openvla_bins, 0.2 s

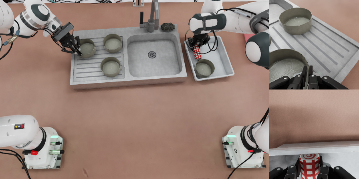R 401 -272 1194, 3 51 86, 99 -11 4, 38. L -326 -212 1077, 56 67 49, -63 73 -27, 9. Camera 1037, -1 -36 -93

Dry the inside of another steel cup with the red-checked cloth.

129 117 94 128 127 128 1 133 121 100 127 129 128 0
